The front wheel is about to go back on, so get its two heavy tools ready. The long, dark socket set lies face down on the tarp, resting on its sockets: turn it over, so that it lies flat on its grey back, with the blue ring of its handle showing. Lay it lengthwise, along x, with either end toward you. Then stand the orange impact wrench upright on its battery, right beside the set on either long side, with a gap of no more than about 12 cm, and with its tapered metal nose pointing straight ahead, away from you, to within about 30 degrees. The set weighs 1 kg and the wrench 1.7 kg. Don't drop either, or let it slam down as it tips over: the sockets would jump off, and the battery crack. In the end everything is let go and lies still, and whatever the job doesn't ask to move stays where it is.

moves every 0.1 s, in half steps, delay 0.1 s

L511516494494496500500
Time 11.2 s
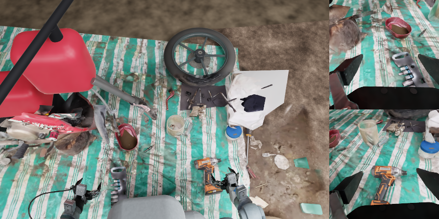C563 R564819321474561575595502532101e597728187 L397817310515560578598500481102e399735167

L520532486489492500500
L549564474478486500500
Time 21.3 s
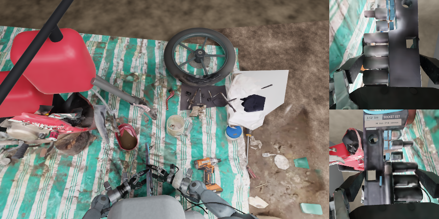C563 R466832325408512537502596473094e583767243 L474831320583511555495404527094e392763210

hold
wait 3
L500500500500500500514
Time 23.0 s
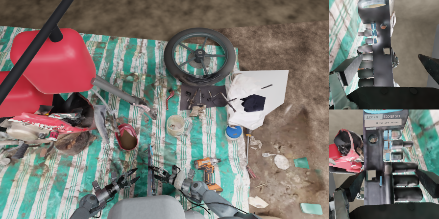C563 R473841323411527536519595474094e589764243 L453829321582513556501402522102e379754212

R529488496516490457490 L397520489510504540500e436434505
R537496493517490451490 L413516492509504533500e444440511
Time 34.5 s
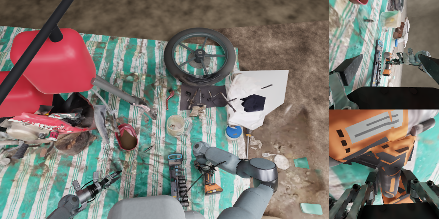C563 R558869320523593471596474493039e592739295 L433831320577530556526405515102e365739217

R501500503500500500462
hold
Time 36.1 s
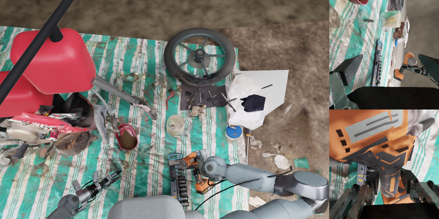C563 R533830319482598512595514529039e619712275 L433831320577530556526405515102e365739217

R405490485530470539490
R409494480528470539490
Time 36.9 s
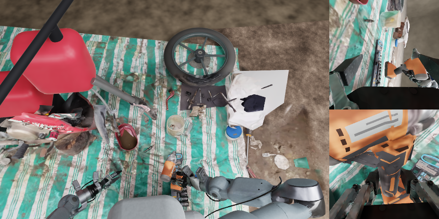C563 R496829314424559527553531579039e616722274 L433831320577530556526405515102e365739217

R407486497532470540490e455580511
R408482501533472543490
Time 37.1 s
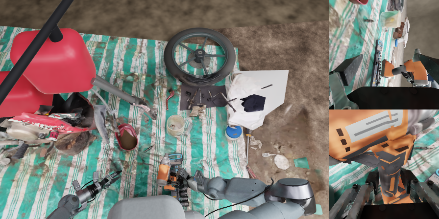C563 R489829312417550524542529586039e613728275 L433831320577530556526405515102e365739217

R415508508525480531490
R427536511514490518490
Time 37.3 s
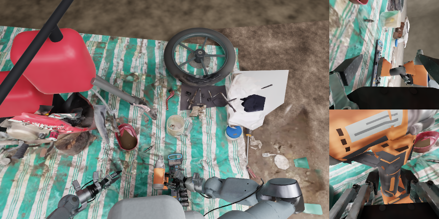C563 R479831311408534519528524593039e605738277 L433831320577530556526405515102e365739217

R451548509506496511490e445570492
R464540505503498508490e457558479
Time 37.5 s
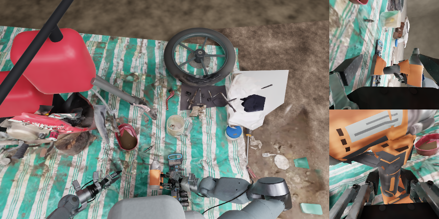C563 R476836310407533518526523594039e601743278 L433831320577530556526405515102e365739217

R476518512503502508490
R483498517503502508490
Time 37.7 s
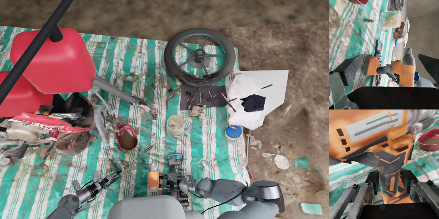C563 R474843309407533517526523594039e597749276 L433831320577530556526405515102e365739217

R484480515503500508490
R480472512503500508490
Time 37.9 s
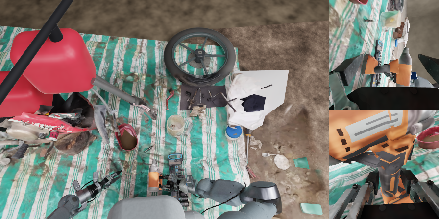C563 R475845310408534518526523594039e596750276 L433831320577530556526405515102e365739217

R477466510503500510490
R477466510503500510490
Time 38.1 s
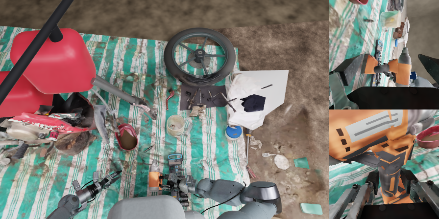C563 R475846310408534518526523594039e595750276 L433831320577530556526405515102e365739217

R477466510503500510490
R479468509503500508490
R482474508503500508490
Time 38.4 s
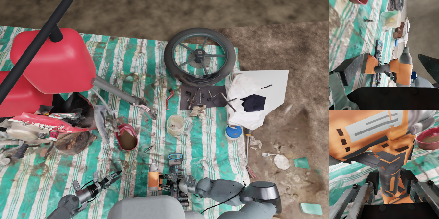C563 R474844311407532518526523594039e595750276 L433831320577530556526405515102e365739217

R488482504
R495492502
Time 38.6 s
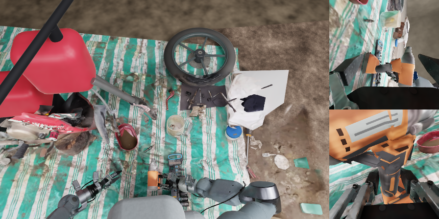C563 R472842311406530518526523594039e595751276 L433831320577530556526405515102e365739217

hold
hold
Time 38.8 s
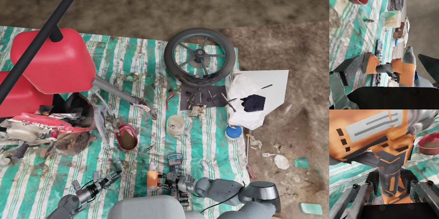C563 R472842311406529518525523594039e595751276 L433831320577530556526405515102e365739217

R501506503499500497490
R501512503
R502510501
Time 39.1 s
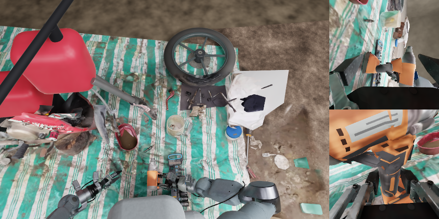C563 R472842312406530518526523594039e595751276 L433831320577530556526405515102e365739217

R501512498499500497490
R498514495e497514480
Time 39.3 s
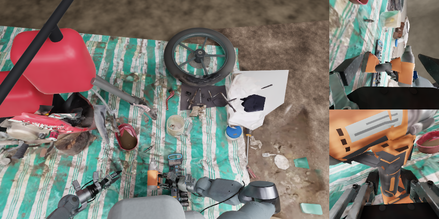C563 R472843312407531518526523594039e594751276 L433831320577530556526405515102e365739217

R498512495e498514478
R500512496
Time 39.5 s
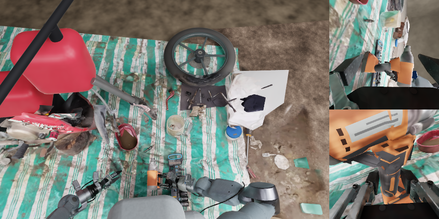C563 R472844312407531518526522594039e594752275 L433831320577530556526405515102e365739217

R501516498
R499512497
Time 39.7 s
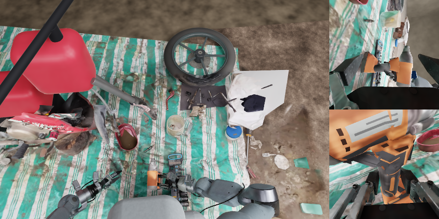C563 R472845312407532518526523594039e594753274 L433831320577530556526405515102e365739217

R500512496
R497514497e492516482
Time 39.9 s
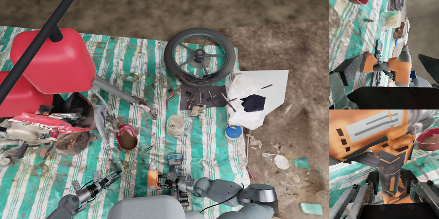C563 R472846312407532518526523594039e593753273 L433831320577530556526405515102e365739217

R499512497e493516478
R501516496
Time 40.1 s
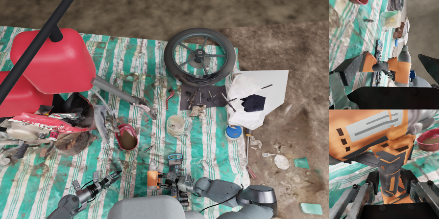C563 R472846312407531518526522594039e593754272 L433831320577530556526405515102e365739217

R502522494
R500500500500500500490
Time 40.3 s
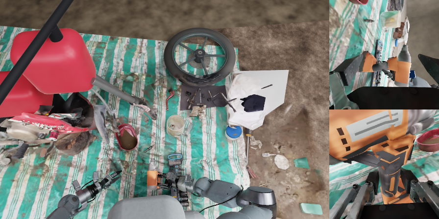C563 R471846313406530518525522594039e592755271 L433831320577530556526405515102e365739217

R500500500
hold
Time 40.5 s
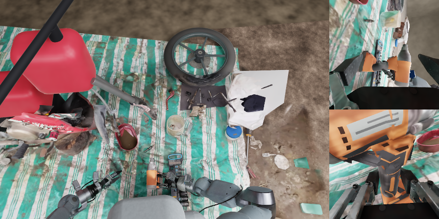C563 R471846313406530518526522594039e592756271 L433831320577530556526405515102e365739217

hold
hold
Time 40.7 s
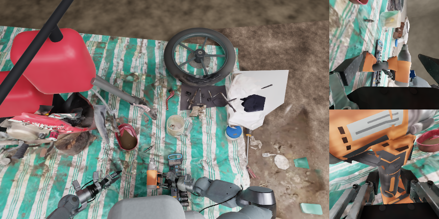C563 R471846313406530518526522594039e592755271 L433831320577530556526405515102e365739217

hold
R501502498500500500540
R501502498500500500540
R501508496500500500537
